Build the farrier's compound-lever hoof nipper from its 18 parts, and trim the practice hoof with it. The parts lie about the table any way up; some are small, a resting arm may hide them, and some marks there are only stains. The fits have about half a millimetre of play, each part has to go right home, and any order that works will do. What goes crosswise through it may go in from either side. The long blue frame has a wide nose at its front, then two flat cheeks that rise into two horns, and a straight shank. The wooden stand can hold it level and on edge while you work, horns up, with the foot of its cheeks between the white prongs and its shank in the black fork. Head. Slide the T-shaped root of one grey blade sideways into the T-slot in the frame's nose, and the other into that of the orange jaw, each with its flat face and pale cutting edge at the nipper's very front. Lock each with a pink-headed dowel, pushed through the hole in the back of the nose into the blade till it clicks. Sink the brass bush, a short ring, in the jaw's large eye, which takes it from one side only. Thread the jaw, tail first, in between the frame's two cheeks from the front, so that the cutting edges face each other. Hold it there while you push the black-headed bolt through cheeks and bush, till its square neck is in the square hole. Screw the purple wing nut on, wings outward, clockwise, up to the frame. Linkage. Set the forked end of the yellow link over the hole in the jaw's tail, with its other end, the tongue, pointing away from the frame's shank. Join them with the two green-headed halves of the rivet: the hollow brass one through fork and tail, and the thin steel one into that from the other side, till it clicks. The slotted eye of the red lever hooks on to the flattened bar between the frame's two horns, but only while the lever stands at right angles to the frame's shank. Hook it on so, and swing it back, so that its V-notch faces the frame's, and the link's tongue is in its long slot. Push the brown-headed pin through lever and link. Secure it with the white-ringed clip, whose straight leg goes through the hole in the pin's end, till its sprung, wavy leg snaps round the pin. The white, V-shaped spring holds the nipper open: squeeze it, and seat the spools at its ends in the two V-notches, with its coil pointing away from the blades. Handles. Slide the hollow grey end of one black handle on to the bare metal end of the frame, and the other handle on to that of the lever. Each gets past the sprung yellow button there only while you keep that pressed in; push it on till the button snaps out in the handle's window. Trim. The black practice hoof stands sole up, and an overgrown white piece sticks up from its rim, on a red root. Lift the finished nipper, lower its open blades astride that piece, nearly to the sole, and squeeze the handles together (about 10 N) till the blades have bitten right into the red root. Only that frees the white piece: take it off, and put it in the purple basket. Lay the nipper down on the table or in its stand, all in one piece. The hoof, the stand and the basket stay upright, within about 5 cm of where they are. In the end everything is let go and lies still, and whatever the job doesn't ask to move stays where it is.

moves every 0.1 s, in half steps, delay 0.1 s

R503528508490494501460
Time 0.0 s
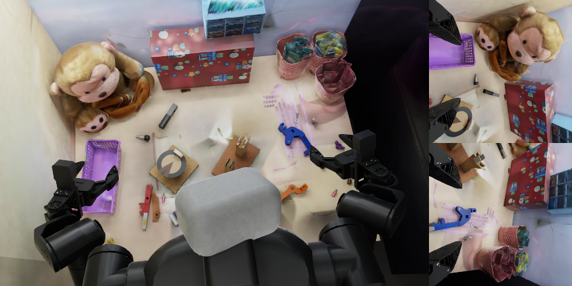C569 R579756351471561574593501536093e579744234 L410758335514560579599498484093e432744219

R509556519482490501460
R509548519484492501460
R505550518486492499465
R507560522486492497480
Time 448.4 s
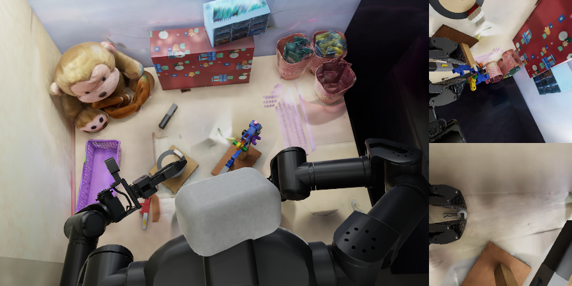C569 R526813310475597501503500600017e608705305 L473767338579513559537412469026e409736221

R502506502
hold
R500500500
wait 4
R502500500500500500514
R502500500500500500512
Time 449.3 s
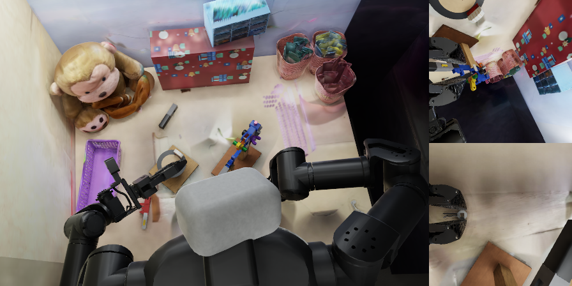C569 R525814310475597501503499600017e608706305 L473767338579513559537412469026e409736221

R500500502500500500510
hold
hold
hold
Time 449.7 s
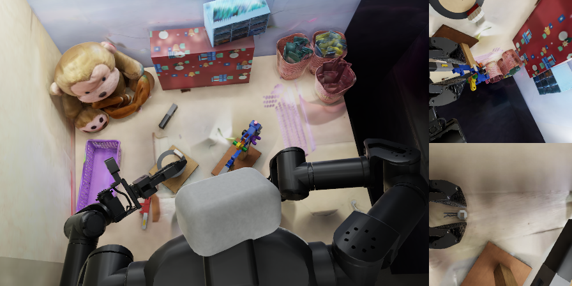C569 R526814310475597501503499600027e608706305 L473767338579513559537412469026e410735220

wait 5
L496496496507492512506
L490492493514484525506
L491496485518482525500
L489506485520484525500
L491514481523484524500
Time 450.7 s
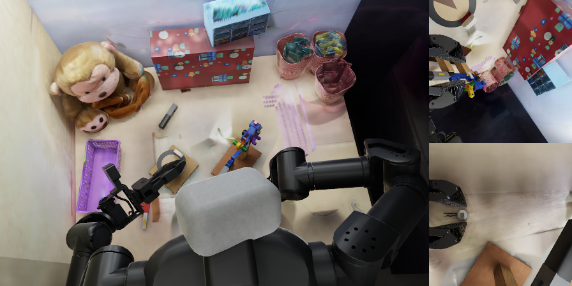C569 R525814310475597501503500600027e608706305 L471767337570518569554424465031e413734212

L493514482525486524500
L493520478523488522500
L491520479525488522500
L489526477525488522500
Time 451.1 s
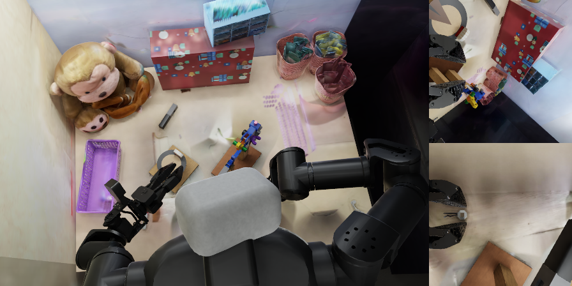C569 R525814310475597501503500600027e608706305 L468770335559516579571443459031e420731202

L490530475525490522500
L487530477525494522500
L485532477527494522500
L483532477527496524500
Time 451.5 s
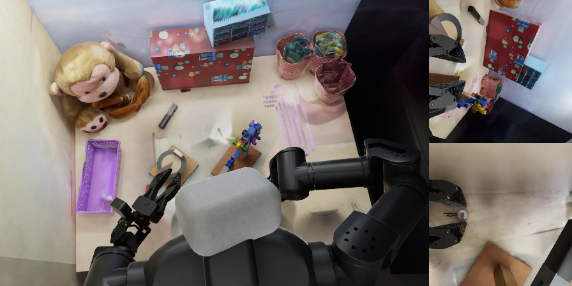C569 R525814310475597501503500600027e608706305 L465774331552508585582465454031e427731197

L486536475525498524500e505512512
L481530479527500524500e493514522
L483536477524502528500
L481536477522504529500
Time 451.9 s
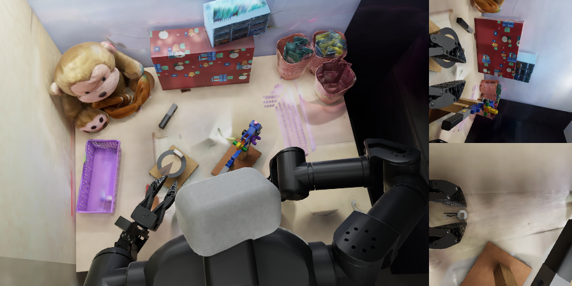C569 R525814310475597501503500600027e608706305 L461779326550500587586490450031e430733199

L477532476522504529500
L471532478520504531500e478512531
L473534478518504531500e472510528
L476532474514508535500
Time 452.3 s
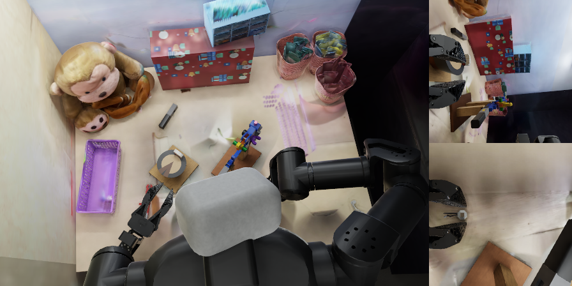C569 R525814310475597501503500600027e608706305 L457784321553497585584517448031e429737204

L476532474512508535500
L467528476510506537500
L467528476508506539500
L475514486528504558500
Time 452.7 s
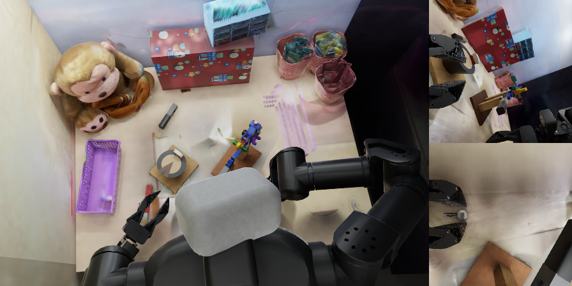C569 R525814310475597501503500600027e608706305 L454791316558505581573542446031e427737207

L484504495551504577500
L486496505563504586500
L484494507570506595500e511494483
R504486498 L486496503577508607500e498478462
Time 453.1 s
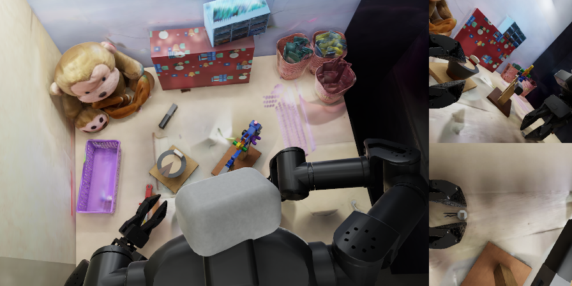C569 R525814310475597501503500600027e608706305 L453793314558508581544580460031e430739207

R508472499 L490492495583514618500e495468450
R522452503504512502500 L499482492586518620500e499464448
R536440508506524504500 L510472493587520616500e503468452
R528458504504518504500 L521472491561518578500e498476468
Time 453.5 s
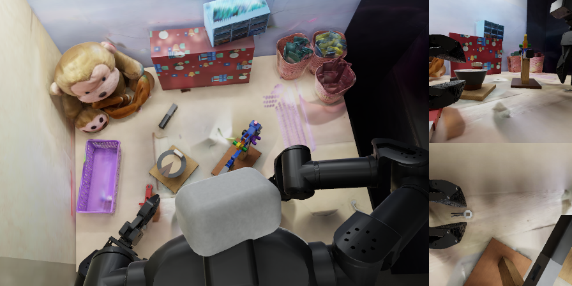C569 R529807311475597504509498600027e612703303 L449795316554511583482598499031e431735201

R536476504506522504500 L515492479525514546500
R552480505508532507500 L494516474504508534500
R572484505506538504500 L480522473498506534500
R574488505506536506500 L478520475498504536500e470466474
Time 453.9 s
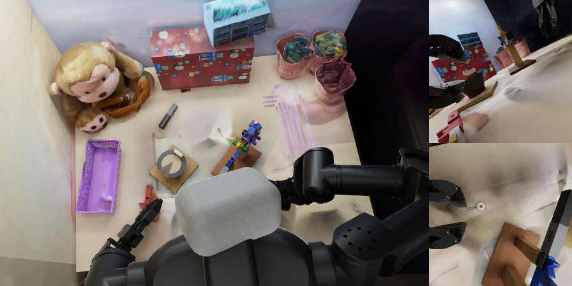C569 R537801313472595514528494596027e622697293 L450794312557516581449584519031e430730196

R546494501504522504500e534480446 L485510483499502522500e469474484
R550498499504522502500 L495512480495504520500
R556494506506530504500 L489516479494504528500
R554498501504522500500 L489508483497504520500
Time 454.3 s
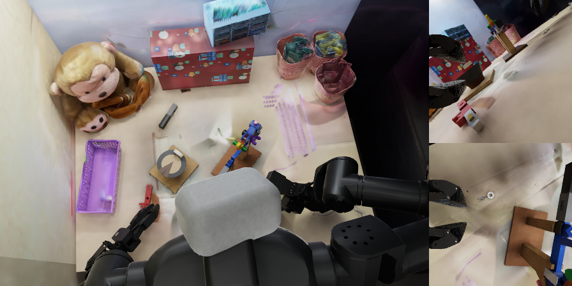C569 R548800315472593523547492588027e630691281 L446798308554529579434573518031e426725192

R550500499502520502500 L487508483495502520500
R560498502506528506500 L483514483492500528500
R558502500504524502500 L489508485495502520500
R560506496502524500500 L489506485493502520500e483474487
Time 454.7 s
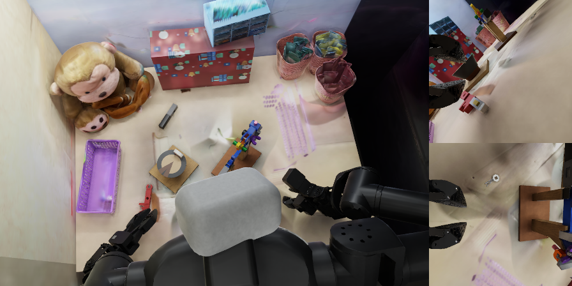C569 R558799317474591532562490578027e634684272 L444800305549540577424562516031e425721188

R566502504504530504500 L483510483490502527500e481468483
R562506498502524502500 L493506484493502522500
R560508498502524502500 L493504484493502520500
R566504504506530504500 L487508481488502525500
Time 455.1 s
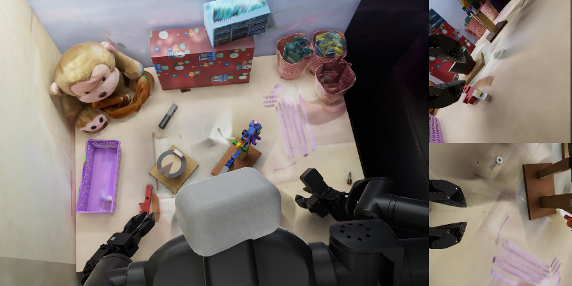C569 R569799318477589539575490566027e636678265 L441802303542551575415550514031e422717186

R562508498502524500500 L491506485491502519500
R561510494502524500500 L493502488491502521500
R566506504506530504500 L487506485488500527500
R558510496502522502500 L495500490493502518500
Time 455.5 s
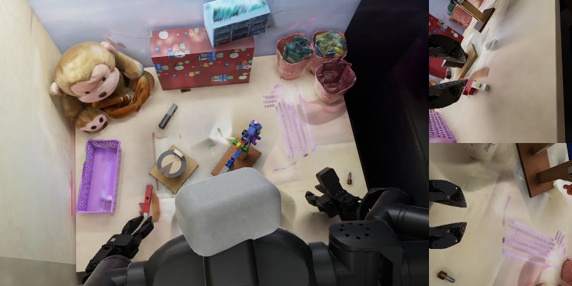C569 R580799321482586547586491550027e637675261 L438804300532564570407536510031e421713184

R558510496502524502500 L495502488491502519500
R566506504504532504500 L489506485484502527500
R556510498502522500500 L501498490491502517500
R552510497502524502500 L500496494491502517500
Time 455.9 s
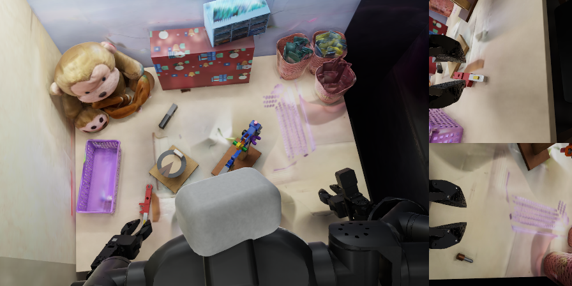C569 R592800322489584552594492533027e637673259 L436804297522573564403522508031e420711183

R562508504506532506500 L493502486484500527500
R572512501506536504500e499502508 L496494494484502529500
R562514496504532502500e499506512 L502492500488504525500
R538512494502522502500 L502492504493504518500
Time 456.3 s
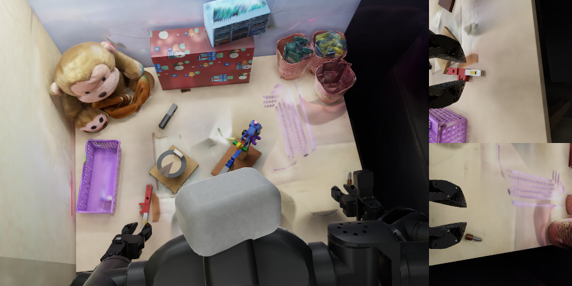C569 R604801324498581558599495511027e637673259 L434805294507583556400504507031e419712184

R532510498502520502500 L506496502496502506500
R530508500502520504500 L502498502
R526510496502518504500
R520508495502514502500
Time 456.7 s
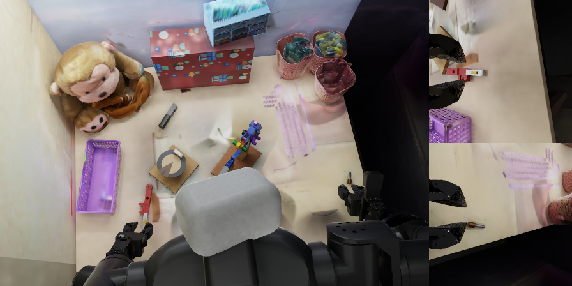C569 R610802325504580560600497497027e637674260 L435804294504584554400500508031e418714186

R512508493500510500500
R512506495500510500500
R512506497502512502500
R512506497502514502500
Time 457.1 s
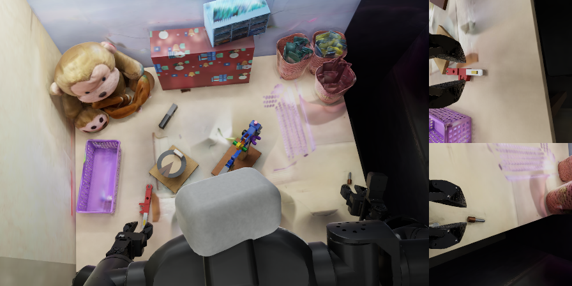C569 R613803325508579561599499489027e637676261 L435804294504584554400500508031e418714186

R512508493500514502500
R510506495500514502500
R510506495500512502500
R504506494
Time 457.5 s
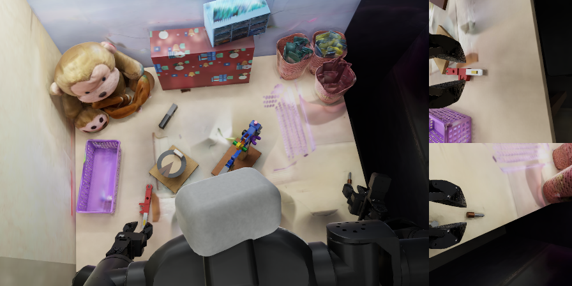C569 R615803325513578561598500479027e637678261 L435804294504584554400500508031e418714186

R502504494
R502504496
R502502496
R500502496
R500502496
R500502496
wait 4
R498518506 L501514512504500500500
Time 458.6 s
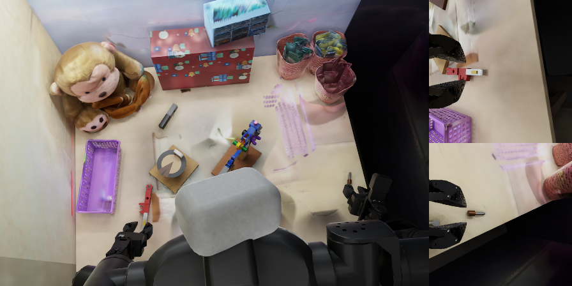C569 R616804325514578561597501477027e637679262 L435804294504584553400500508031e418714186

R495532510502500498500 L501528522
R497532512 L503530518502502498500
R499526510 L503524518
R505518514 L501522514
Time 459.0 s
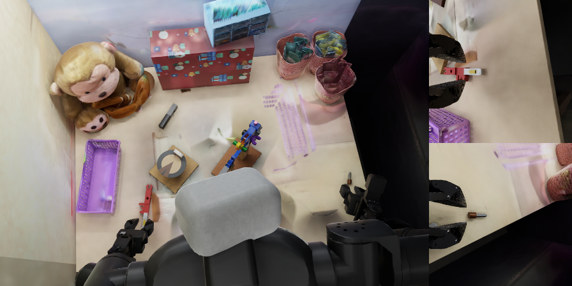C569 R615809326514578561597500477027e636684264 L434808298504583555400500508031e418717188

R503514516 L503518512
R503512516 L503514508
R501508516 L504512506
R501506514 L502512506
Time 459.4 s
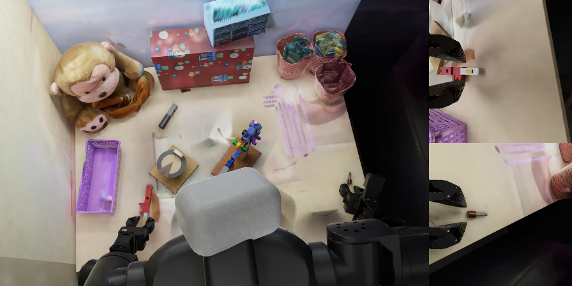C569 R615813327514578561597500477027e635687265 L435812300504583555400500508031e418720191

R501504514 L502510506
R501504514 L502510506
R501506514 L502510506
R501504510 L502508504
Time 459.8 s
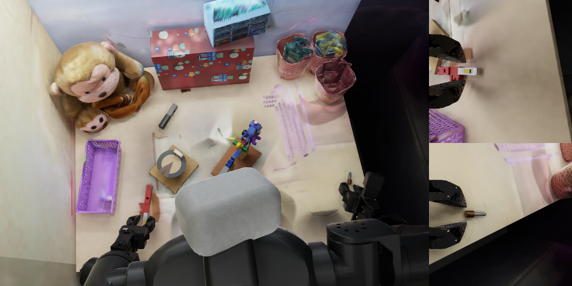C569 R616814329514578561597500477027e635688266 L435813302504583555400500508031e418721192

R499500508502500500472 L502504502500500500468
R500500504500500500472 L502502500500500500468
R498500504500500502481 L502502498500500500477
R498498504500500502487 L502502498500500500487
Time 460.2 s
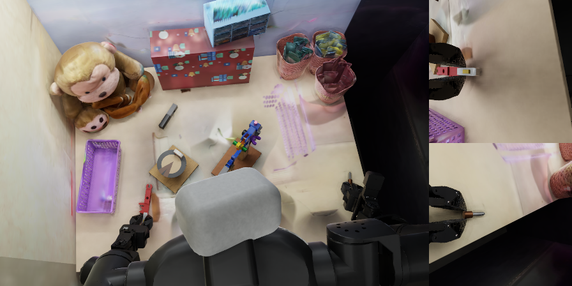C569 R616814330515578561597500477013e635689267 L435814302504583556400500508014e418722193

R498498502500500500487 L502502498500500500487
R498500502500500500487 L500502498500500500487
hold
hold
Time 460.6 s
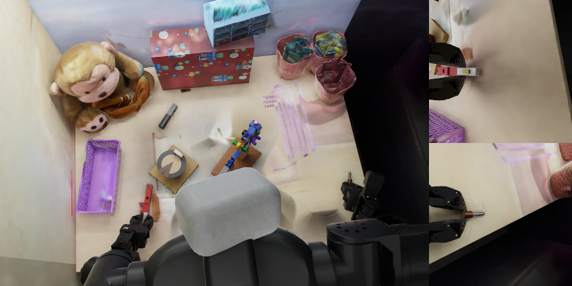C569 R616814330515578561597500477013e635688267 L435814302504583556400500508014e418722192

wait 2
L500480498
L500460498
L507440510503496488490
L515432519506490476490
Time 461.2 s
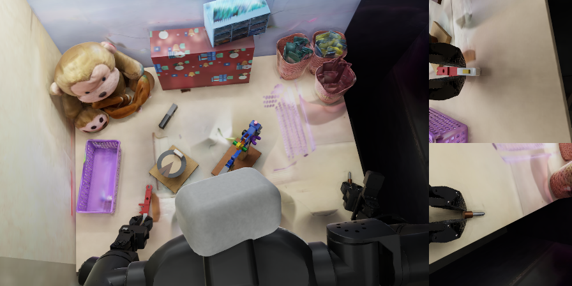C569 R616814330514578561597500477013e635688267 L436810301506583555400502508014e418721191

L517442523506486470490
L518456525506484466490
L520462527504484466490
L522464527502486466490
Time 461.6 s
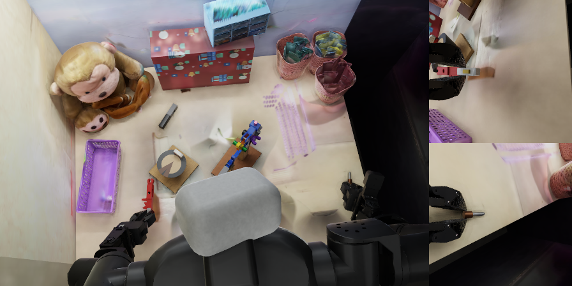C569 R616814330514578561597500477013e635688267 L441800304520579558403525500014e423722190

L526462532500486466490
L526462534498486466490
L530460538496488466490e502534536
L532460538494488468490e491532542
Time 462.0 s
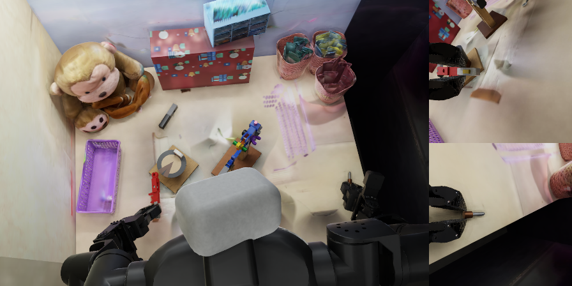C569 R616814330514578561597500477013e635688267 L449793309535573558413549490014e429729194

L534460536490492469490
L538458539490494467490
L537456544488494469490e470526556
L539458541484494473490e455514551
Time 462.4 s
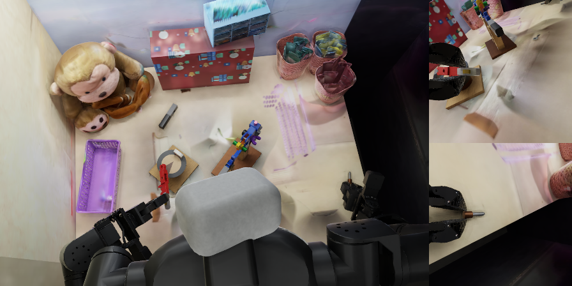C569 R616814330514578561597500477013e635688267 L458785315549568555429567480014e427736204

L546462535482500475490
L552458535480502475490
L532470526487502483490
R500480500 L538466527485504485490
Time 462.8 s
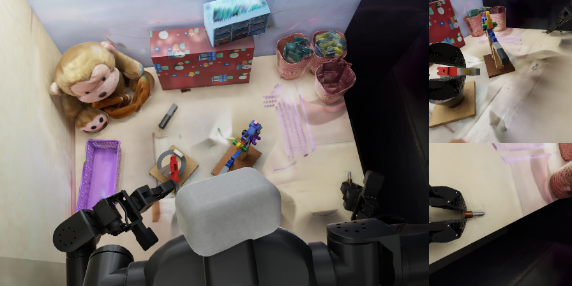C569 R616814330514578561597500477013e635688266 L467777321560565546442576469014e419739215

R500460500 L550458533473504480490
R488444505502490506490 L563444542471508480490
R470440506501480514490 L564448540469510484490
R457450507499476518490 L560448538471510488490
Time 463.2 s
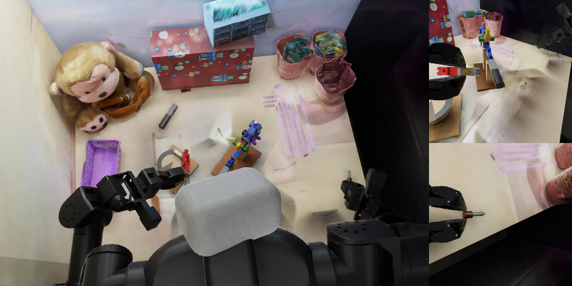C569 R613807330508579561598504482013e636682264 L477769327570564531451575455014e414740229

R451462509499476518490 L554450538472510492490
R463474508501484512490 L540462529482508495490
R463474508499486512490 L540460529482508495490
R446472504497480516490 L548456529472510496490
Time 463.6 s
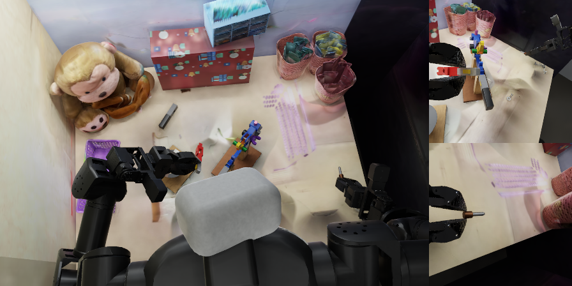C569 R603801330489579560599516497013e637674260 L486761333575565515452568444014e413741247

R459472511501484512490 L540458529480508497490
R457472509499484512490 L540458527482508497490e493478576
R444470504497480514490 L542460527476508500490e492470588
R451468511499484512490 L534464526482508503490
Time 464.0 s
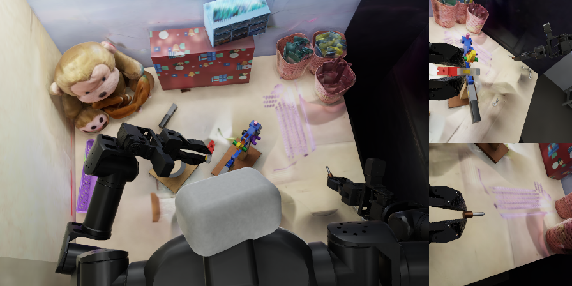C569 R593796331473579555596526510013e637671259 L494754338577564499451558435014e415740263

R451470509499484514490 L537464524480508503490
R443468508497482516490 L542460525474506502490e511462585
R449468511499484514490 L540456527480506501490e499454580
R449466511499484514490 L532466526480506505490
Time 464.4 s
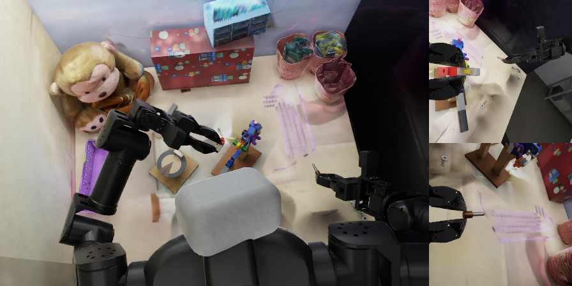C569 R581791332457576549590537522013e637670259 L502747342576564484447546429014e418734279

R443466506497482516490 L536466526476506506490
R445464510499484514490 L540460525478506503490e521452572
R445464510497484514490 L538460525478504503490e518444569
R439464508495482516490 L532466528475504508490
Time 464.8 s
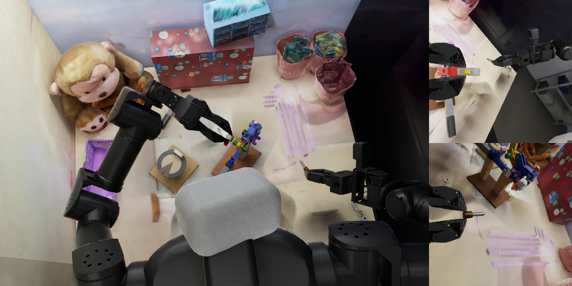C569 R570784332444572541583547531013e637671260 L509741347573562470443531424014e422725292

R445464512499484514490 L535466522478504507490
R447464513497484514490 L539464523478502503490e535446554
R441464508495484516490 L538466525474502502490e535438554
R447464515497486516490 L533474524478502507490
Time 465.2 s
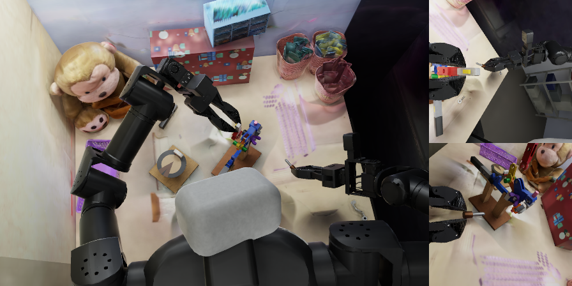C569 R558778332432566530572557539013e637673263 L515735351570557458441515421014e429716303

R449466511497484516490 L531494520480500505490
R445462510495482518490 L531514518478498501490
R453466511497486514490 L523518514482498501490e531468522
R459470511497486514490 L514514507492500499490e507472514
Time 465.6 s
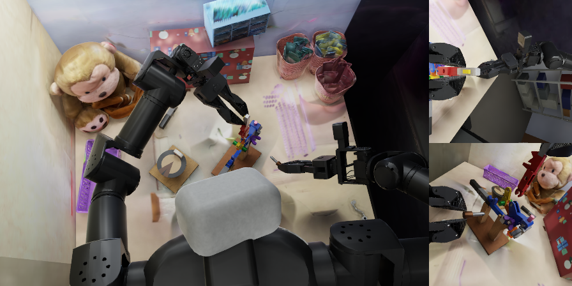C569 R546771333421558518560567544013e636678269 L521735355569551450441501419014e438709310

R459474507493484514490 L500514506
R461474512495486514490 L496514502
R477482511499492508490 L500506500
R482494507497494508490 Le486480507
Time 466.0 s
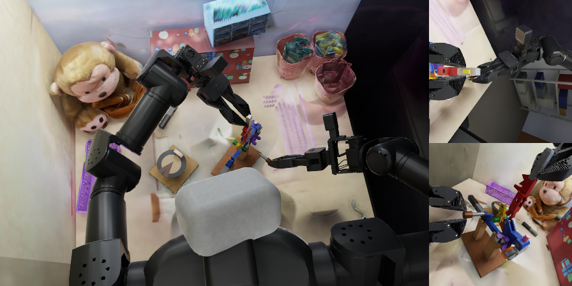C569 R538765334414551508548574547013e634683275 L522738356569551449441499420014e439706311

R480500505495490510490 Le483474509
R480502507495490510490 L492502503
R485502509498494506490e489530515
R490502505498496504490e492526507
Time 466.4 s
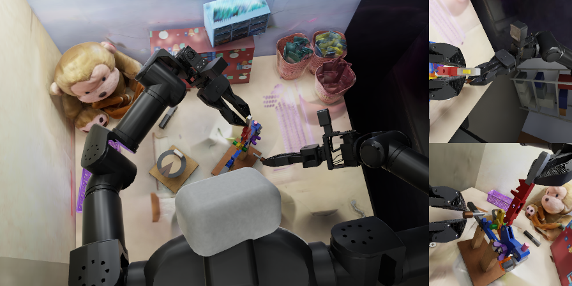C569 R534765335411545500540578548013e632687279 L522738356569551449441499420014e437703312

R492502505 Le490480505
R494502506 Le488476507
R493502508 L494506504
R493502508
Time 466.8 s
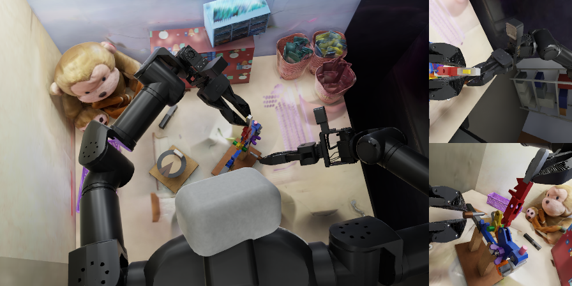C569 R532765336410544499538580547013e631690280 L522738356569551449440499420014e436701313

R495502508
R500500506
R502500504 Le492486503
R502500504 Le492486503
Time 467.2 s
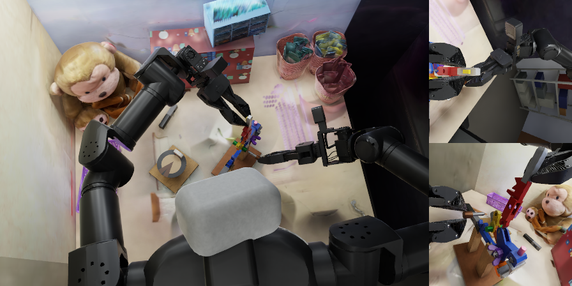C569 R530765336410544498538580547013e630691281 L523738355569550448440500420014e436701313

R502502504 L496504502
R502502502
hold
hold
hold
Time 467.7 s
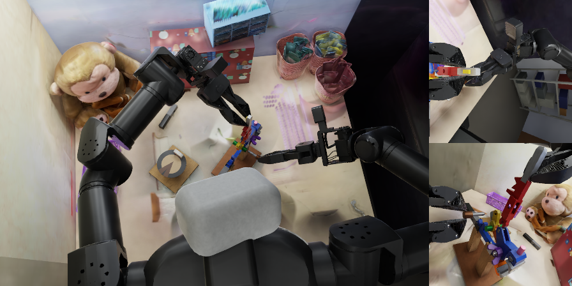C569 R531765337410544499538579547013e630691281 L522738356569551449440499420014e435699313

hold
hold
hold
L498500502502498502490
L496502506502494504490
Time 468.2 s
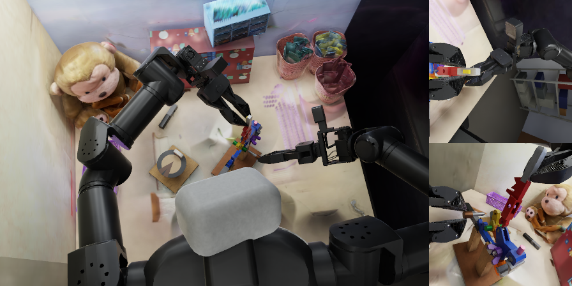C569 R531765337410544499538579547013e630691281 L522738356569551449441499419014e435699313

L496500502
L498502500
hold
Le498490502
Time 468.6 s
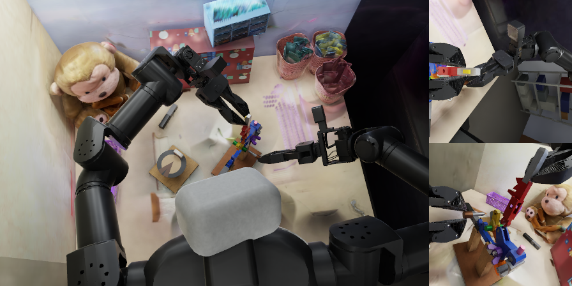C569 R531765337410544499538579547013e630691281 L522738356570552451443499418014e433699313

Le498490502
L498504500
L500502500
hold
